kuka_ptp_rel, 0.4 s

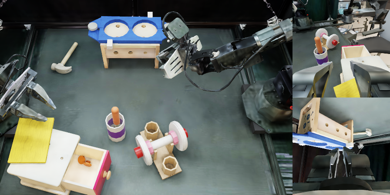R joints 7 -12 41 -72 44 99, 88 -77 196, 59 60 -54, -74 68 -4, 5. L joints -28 -60 76 36 7 -38, -106 234 190, -38 -85 -37, -91 40 2, 34. Camera -500 -11 857, 55 -3 -84, -2 -100 2

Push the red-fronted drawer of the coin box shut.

R: PTP_REL {A1 6.35, A2 2.79, A3 -5.18, A4 7.35, A5 3.81, A6 -4.86}
R: GRIP(4.6)
L: PTP_REL {A1 -23.49, A2 -9.32, A3 -1.71, A4 5.06, A5 22.65, A6 -11.97}
